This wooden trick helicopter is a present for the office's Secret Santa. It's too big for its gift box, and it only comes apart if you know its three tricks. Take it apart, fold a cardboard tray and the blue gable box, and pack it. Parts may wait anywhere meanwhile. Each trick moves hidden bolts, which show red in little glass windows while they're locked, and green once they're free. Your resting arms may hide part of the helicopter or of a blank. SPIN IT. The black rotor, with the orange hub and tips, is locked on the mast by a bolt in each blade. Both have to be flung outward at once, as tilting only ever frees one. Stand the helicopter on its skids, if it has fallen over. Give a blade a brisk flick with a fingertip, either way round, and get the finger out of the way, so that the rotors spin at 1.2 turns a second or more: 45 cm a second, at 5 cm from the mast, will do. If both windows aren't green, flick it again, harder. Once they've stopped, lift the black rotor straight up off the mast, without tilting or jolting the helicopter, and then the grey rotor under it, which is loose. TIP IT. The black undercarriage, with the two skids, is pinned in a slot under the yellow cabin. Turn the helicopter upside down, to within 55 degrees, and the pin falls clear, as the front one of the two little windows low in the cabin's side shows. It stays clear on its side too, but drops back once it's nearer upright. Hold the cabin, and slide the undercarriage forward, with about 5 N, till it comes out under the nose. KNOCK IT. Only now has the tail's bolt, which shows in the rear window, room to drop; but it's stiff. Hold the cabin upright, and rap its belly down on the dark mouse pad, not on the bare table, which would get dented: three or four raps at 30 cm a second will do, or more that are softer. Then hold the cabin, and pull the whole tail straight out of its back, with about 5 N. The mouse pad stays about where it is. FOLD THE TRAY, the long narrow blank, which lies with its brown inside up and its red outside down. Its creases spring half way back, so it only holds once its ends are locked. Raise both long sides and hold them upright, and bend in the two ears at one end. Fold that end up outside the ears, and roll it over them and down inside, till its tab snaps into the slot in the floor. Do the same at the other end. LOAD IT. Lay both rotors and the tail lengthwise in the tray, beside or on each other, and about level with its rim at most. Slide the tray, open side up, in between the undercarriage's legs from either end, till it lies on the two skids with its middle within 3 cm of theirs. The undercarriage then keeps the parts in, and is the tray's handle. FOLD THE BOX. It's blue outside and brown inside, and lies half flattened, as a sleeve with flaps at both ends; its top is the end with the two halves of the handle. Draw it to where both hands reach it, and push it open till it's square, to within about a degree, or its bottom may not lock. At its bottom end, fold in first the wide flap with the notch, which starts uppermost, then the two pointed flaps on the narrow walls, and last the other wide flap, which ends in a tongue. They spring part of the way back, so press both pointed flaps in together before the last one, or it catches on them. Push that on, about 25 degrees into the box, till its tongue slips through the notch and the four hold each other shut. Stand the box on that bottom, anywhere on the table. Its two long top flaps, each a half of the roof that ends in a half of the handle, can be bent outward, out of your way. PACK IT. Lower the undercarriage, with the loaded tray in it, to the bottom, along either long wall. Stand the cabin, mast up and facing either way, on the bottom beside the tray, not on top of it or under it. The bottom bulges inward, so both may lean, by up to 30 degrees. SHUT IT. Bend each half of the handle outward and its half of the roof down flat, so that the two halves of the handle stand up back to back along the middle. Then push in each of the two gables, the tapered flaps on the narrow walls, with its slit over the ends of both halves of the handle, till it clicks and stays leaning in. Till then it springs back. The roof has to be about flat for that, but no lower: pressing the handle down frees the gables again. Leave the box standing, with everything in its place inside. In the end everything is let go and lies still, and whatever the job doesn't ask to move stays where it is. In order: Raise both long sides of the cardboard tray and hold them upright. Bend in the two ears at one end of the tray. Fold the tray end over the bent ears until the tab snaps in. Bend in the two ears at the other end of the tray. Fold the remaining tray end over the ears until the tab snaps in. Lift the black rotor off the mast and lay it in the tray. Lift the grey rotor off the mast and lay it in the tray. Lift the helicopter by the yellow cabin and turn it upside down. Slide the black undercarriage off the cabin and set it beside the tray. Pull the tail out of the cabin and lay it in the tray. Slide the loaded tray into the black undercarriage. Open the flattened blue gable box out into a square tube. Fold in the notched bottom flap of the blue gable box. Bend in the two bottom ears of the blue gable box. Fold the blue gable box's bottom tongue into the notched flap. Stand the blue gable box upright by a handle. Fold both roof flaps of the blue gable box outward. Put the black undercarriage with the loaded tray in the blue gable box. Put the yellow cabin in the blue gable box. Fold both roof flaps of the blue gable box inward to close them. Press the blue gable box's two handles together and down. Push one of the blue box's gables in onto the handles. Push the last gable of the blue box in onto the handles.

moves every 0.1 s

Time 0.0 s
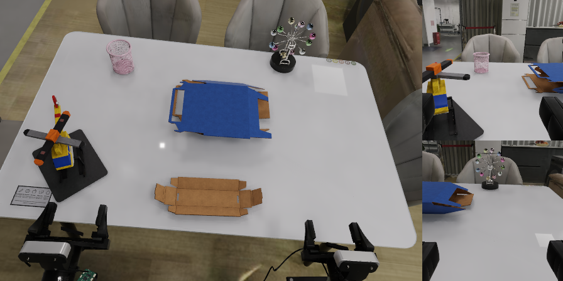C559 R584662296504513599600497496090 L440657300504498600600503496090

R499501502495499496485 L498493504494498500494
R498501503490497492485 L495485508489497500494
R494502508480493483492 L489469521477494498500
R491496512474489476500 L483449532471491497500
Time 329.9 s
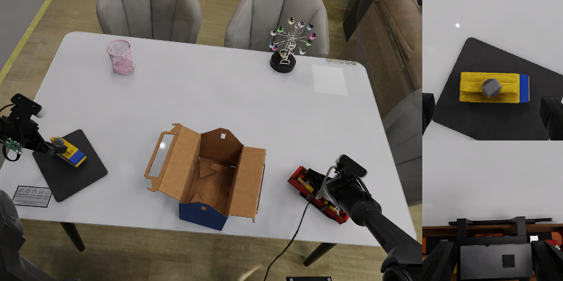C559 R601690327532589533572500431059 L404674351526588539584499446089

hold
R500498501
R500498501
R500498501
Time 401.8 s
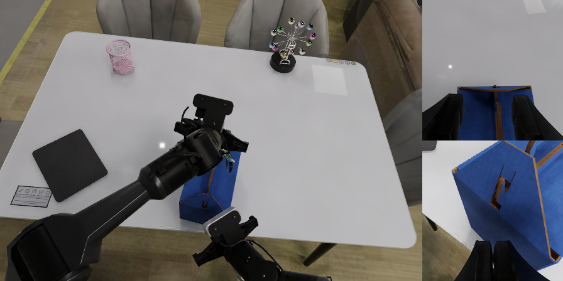C559 R512673298458564564584500554000 L514643344522571566595499470039

L505504501
L504504501
L504504501
L504505501
L504504501
L504504501
L504504501
L504504501
L504504501
L504504501
L504504501
L503504500
L502504501
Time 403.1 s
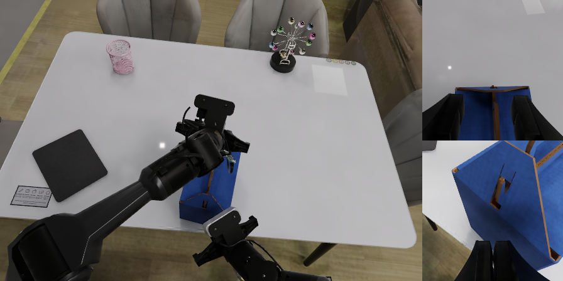C559 R512673298458564564584500554000 L515643344522571567595499469039

L501503501
L501504501
L501504501
L501503501
L501504501
L501504501
L500504501
L501504501
R504497496 L493503499499500501540
R508495491 L484503497499501501540
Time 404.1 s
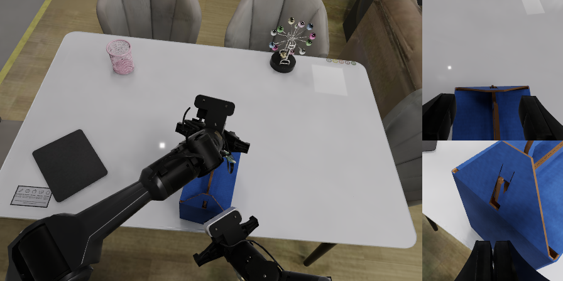C559 R513672298458564564584501554000 L515644343522571566595499469063

R517489484 L467503493498503502536
R525485479 L453499491498504501517
R533482482498502497500 L444498489498505501506
R538481486496504495500 L442498487498505501500
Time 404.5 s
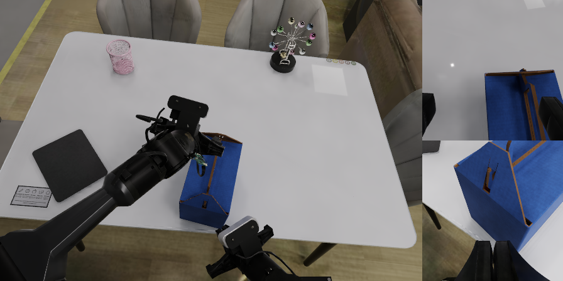C559 R521666291458564564585503553000 L499643341523573565594500466089

R541482491495504494500 L443502486497504500500
R541481493495504493500 L445505486497502500500
R538482499495505494500 L447511485496498499500
R536484504496506495500 L449515484496495499500
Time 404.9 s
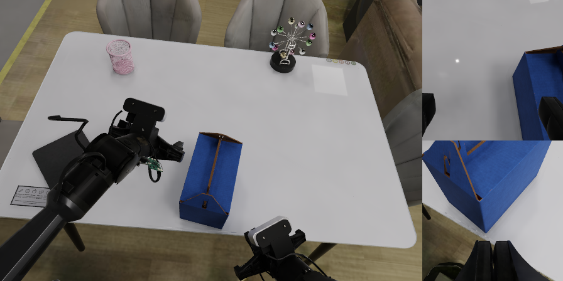C559 R534661289466570563588502547000 L481643337523574563594501465089

R536490513496507496500 L450519484496491499500
R535493519497508497500 L450522484496489498500
R534496524498509498500 L450524484496487498500
R532497526499509498500 L450525484496486497500
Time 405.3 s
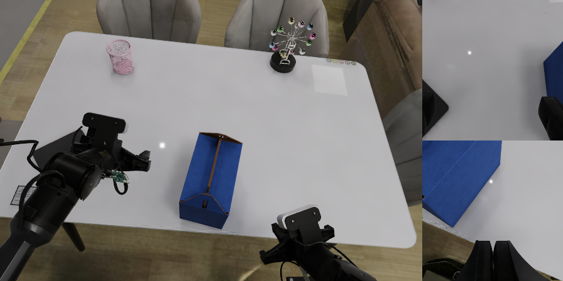C559 R552659294479575562595500532000 L459648330512576564598502479089

R529497528499509500500 L452526485496485497500
R527496529499508500500 L453525486496486497500
R527495531500508501500 L460523489496488497500
R526493533501508502500 L466521491496490497500
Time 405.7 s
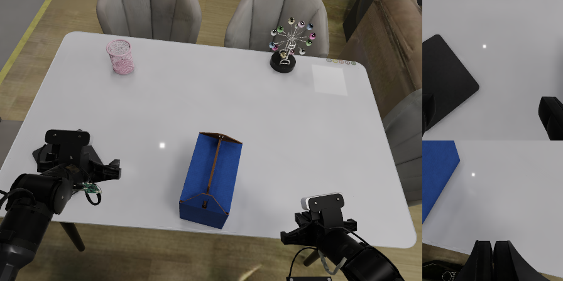C559 R567660300491579561599499517000 L442654325501577564600502495089

R526492535502508502500 L477517495496492497500
R527492537502509503500 L486514498497495497500
R523493537502508502500 L495511501498497496500
R521493535503507503500 L500510503498498496500
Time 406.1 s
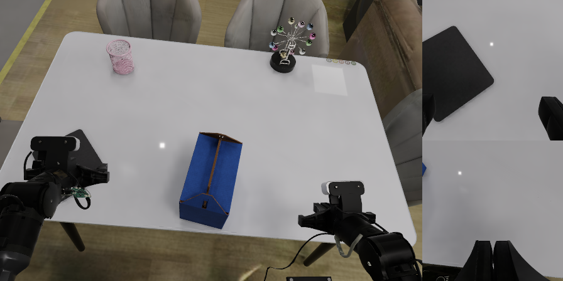C559 R578660306499581559600498505000 L436656323497577563600503500089

R513492531504505503500 L503509504498499495500
R508492527505504503500 L504509505498499495500
R501492523506502503500 L504508505498499496500
R498493521506501503500 L504508505498500496500
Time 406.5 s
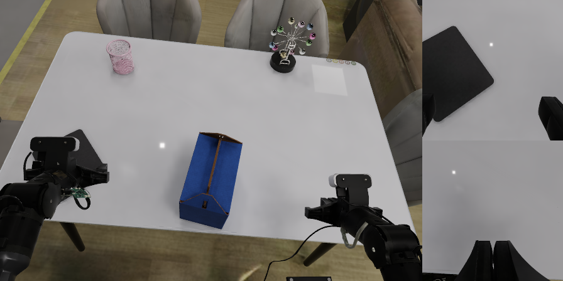C559 R582660308502582558600497501000 L436656323498577563600503500089

R496493519506500504500 L503508504497499496500
R495492518506500504500 L503508504497499496500
R494492518506500504500 L504508505498499496500
R494492518506500504500 L503508504497499496500
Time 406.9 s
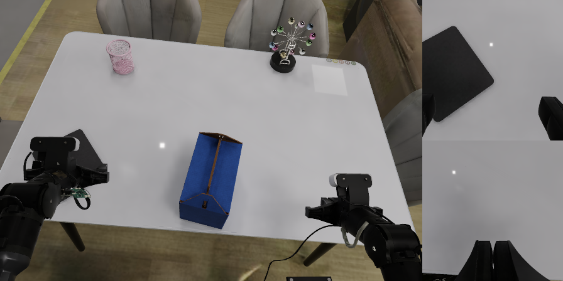C559 R583660309502582558600497501000 L436656323498577563600503500089

R494493518506500504500 L503508504497499496500
R494493518506500504500 L503508504497499496500
R495493518506500503500 L503508505498499496500
R495493518506500503500 L503508504498499496500
R494493518506500504500 L503508504497499496500
R494493518506500504500 L503509505497499496500
R494492518506500504500 L503509505497499496500
R495492518506500504500 L503509505497499496500
R495493518506500504500 L503509505497499496500
R495493518506500503500 L503509505497499496500
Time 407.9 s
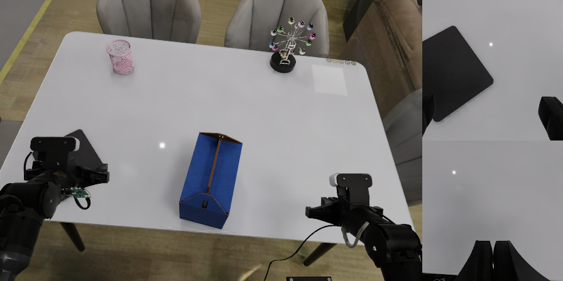C559 R583659309502582558600497501000 L437656323498578563600502500089

R495493518506501503500 L503507504498500496500
R494493518506501504500 L502505503499500497500
R495493518506501504500 L502502502
R494493518506500503500 L501502501
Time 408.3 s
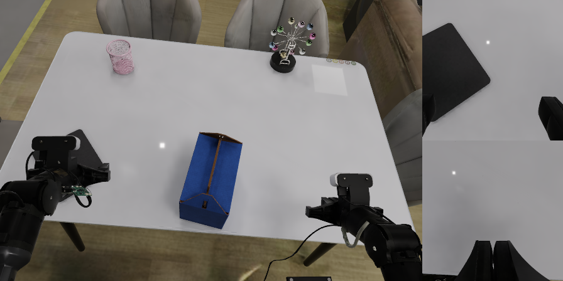C559 R583659309502582558600498500000 L437657324500578562600500501089

R494493518506500503500 L501502501
R494493518506500503500 L501502501
R495493518506500503500 L501502501
R495493518506500503500 L501503501
R495493518506500503500 L501503501
R494493518506500503540 L501502501
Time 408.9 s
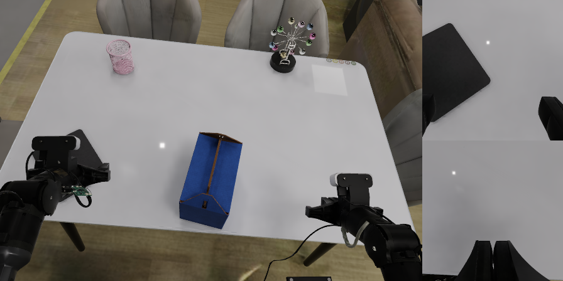C559 R583659309502582558600498500006 L437657324500578562600500501089

R494493518506500503540 L501503501
R495493518506500503540 L501503501
R495493518506499503540 L501503501
R495493518506499503540 L501502501
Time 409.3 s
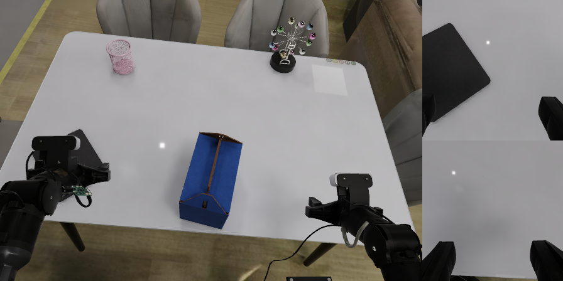C559 R583659309502582558600497500061 L437657324500578562600500501089

R494493518506499503528 L501502501
R494493518506500504512 L501502501
R494493518506501504500 L501502501
R494493518506500504500 L501502501
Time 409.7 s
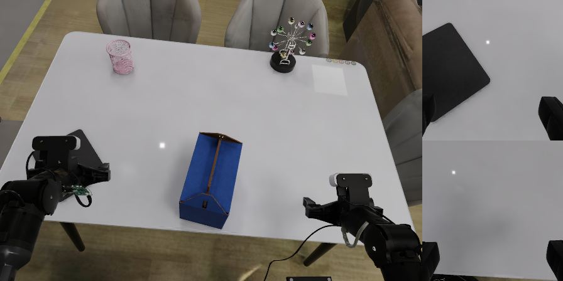C559 R583659309502582558600497501089 L437657324500578562600500500089

R494493518506500504500 L501502500
R494493518506500504500
R494493518506500504500
R495493518506500504500
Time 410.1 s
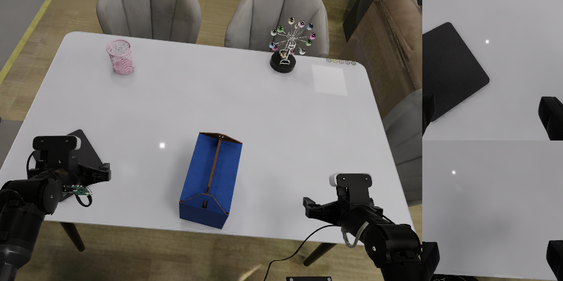C559 R583659309502582558600497501089 L437657324500579562600499500089

R495493518506500504500
R495493518506500504500
R495493518506501503500
R495493518506501503500
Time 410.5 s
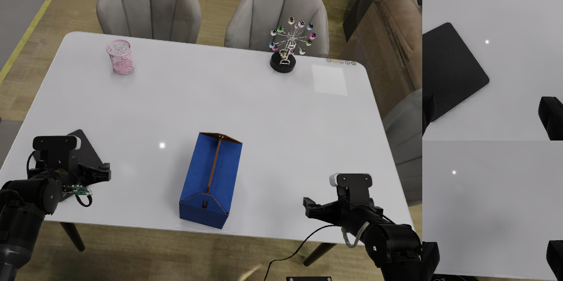C559 R583659309502582558600497501089 L437657324500578562600499500089

R494493518506501504500
R494493518506500504500
R494493518506500503500
R494493518506500503500
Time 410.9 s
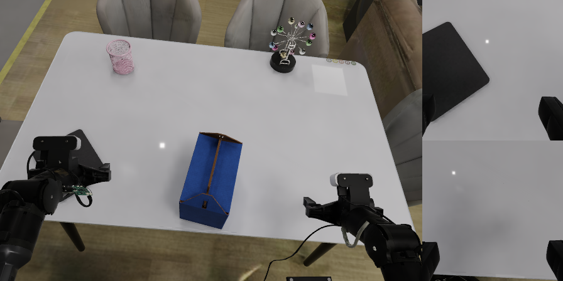C559 R583659309502582558600497500089 L437658324500579562600499500089

R494493518506500503500
R494493518506500503500
R494493518506499503500
R494493518506499503500
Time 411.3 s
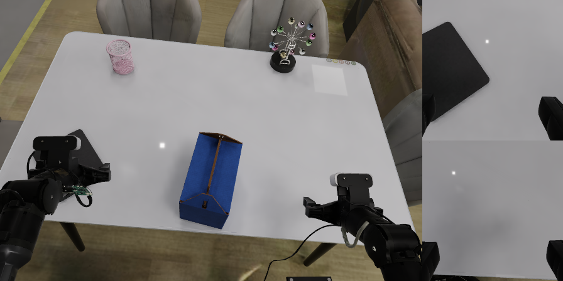C559 R583659309502582558600498500089 L437658324500579562600499500089

R495493518506499503500
R494493518506500504500
R494493518506500504500
R494493518506500504500
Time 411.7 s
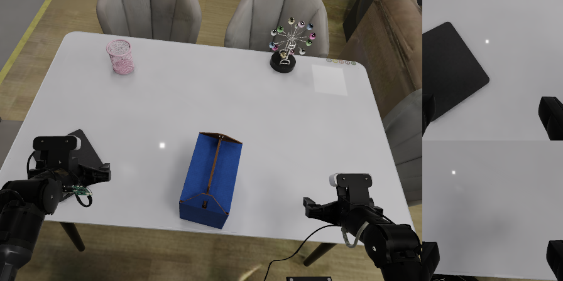C559 R583659309502582558600497501089 L437658324500579562600499500089

R494493518506500504500
R495493518506500504500
R495493518506500504500
R495493518506500503500
R495493518506501503500
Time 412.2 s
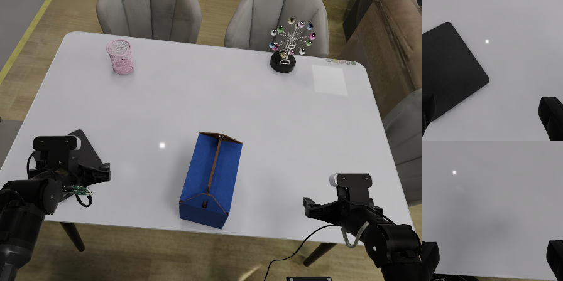C559 R583659309502582558600497501089 L437658324500579562600499500089

R494493518506501504500
R495493518506501504500
R494493518506500503500
R494493518506500503500
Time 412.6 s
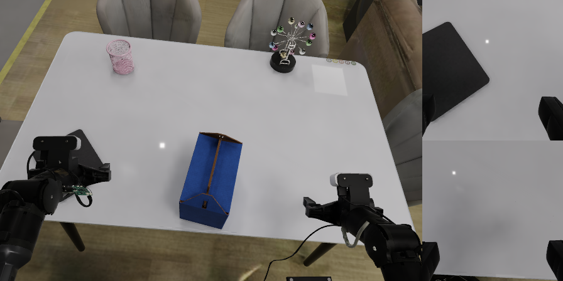C559 R583659309502582558600498500089 L437658324500579562600499500089

R494493518506500503500
R495493518506500503500
R495493518506500503500
R495493518506500503500
R495493518506500503500
R495493518506500503500
R495493518506500503500
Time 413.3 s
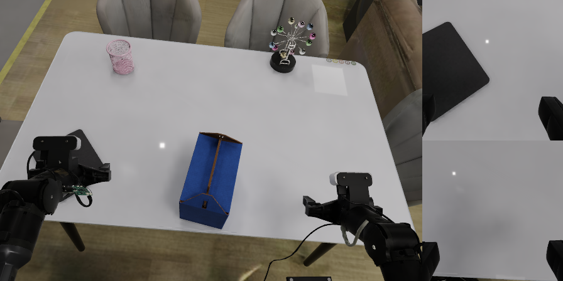C559 R583659310502581558600498500089 L437658324500579562600499500089

R495493515506500503500
R496494511505500503500
R497496506503500502500
R498497504
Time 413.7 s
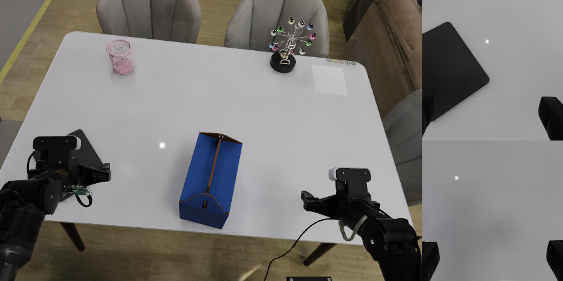C559 R582659312500580560600500500089 L437658324500579562600499500089

R498497503
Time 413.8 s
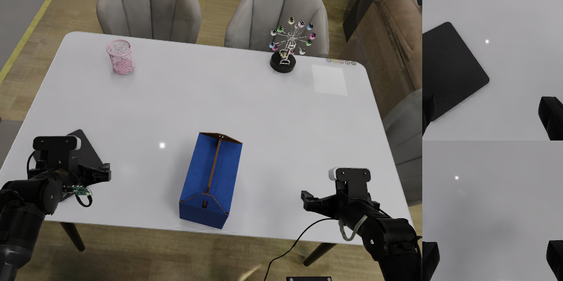C559 R582659312500580560600500500089 L437658324500579562600499500089

done
